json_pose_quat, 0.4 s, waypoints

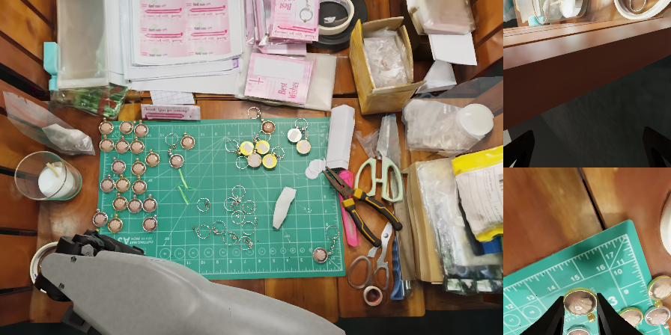R 436 -27 34, 1 1 -100, 42 91 1, 26. L 365 232 146, 79 -3 -62, -62 2 -79, 89. Camera 442 -233 744, 21 -2 -98, -2 -100 2
{"right": {"position": [0.436, -0.027, 0.034], "rotation": [0.005, 0.216, 0.976, 0.005], "gripper": 0.026}, "left": {"position": [0.365, 0.232, 0.146], "rotation": [0.303, -0.625, 0.646, -0.317], "gripper": 0.089}}

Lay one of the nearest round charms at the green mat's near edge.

{"right": {"position": [0.424, -0.025, 0.020], "rotation": [0.004, 0.221, 0.975, 0.002], "gripper": 0.019}}
